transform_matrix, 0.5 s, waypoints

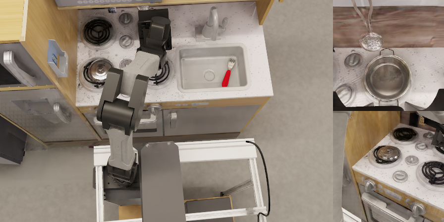R 459 -121 56, 80 1 -60, 2 -100 1, 54. Camera -141 -126 1128, 30 -2 -95, -6 -100 0
matrix: 0.604 0.023 0.796 0.459 0.021 -1.000 0.013 -0.121 0.797 0.009 -0.605 0.056; gripper: 0.054

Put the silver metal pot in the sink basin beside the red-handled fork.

matrix: 0.615 0.011 0.789 0.461 0.010 -1.000 0.006 -0.122 0.789 0.005 -0.615 0.045; gripper: 0.056
